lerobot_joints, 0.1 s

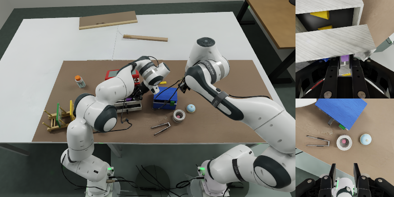R joints 30 -22 -2 -113 0 92 -1, 374 -168 359, 3 1 -100, 51 -86 0, 35. L joints -26 24 -18 -94 28 77 39, 454 161 133, -21 65 -73, -98 -13 16, 19. Camera -143 49 1130, 51 0 -86, 0 -100 -1
{"right_j1.pos": 30.3, "right_j2.pos": -22.1, "right_j3.pos": -1.9, "right_j4.pos": -113.3, "right_j5.pos": 0.0, "right_j6.pos": 92.4, "right_j7.pos": -1.1, "right_grip.pos": 40, "left_j1.pos": -26.3, "left_j2.pos": 24.1, "left_j3.pos": -18.0, "left_j4.pos": -93.6, "left_j5.pos": 28.2, "left_j6.pos": 77.1, "left_j7.pos": 39.1, "left_grip.pos": 21}

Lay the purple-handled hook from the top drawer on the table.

{"right_j1.pos": 30.3, "right_j2.pos": -22.1, "right_j3.pos": -1.9, "right_j4.pos": -113.3, "right_j5.pos": 0.0, "right_j6.pos": 92.4, "right_j7.pos": -1.1, "right_grip.pos": 41, "left_j1.pos": -26.5, "left_j2.pos": 23.6, "left_j3.pos": -18.2, "left_j4.pos": -91.9, "left_j5.pos": 28.3, "left_j6.pos": 75.0, "left_j7.pos": 40.1, "left_grip.pos": 0}
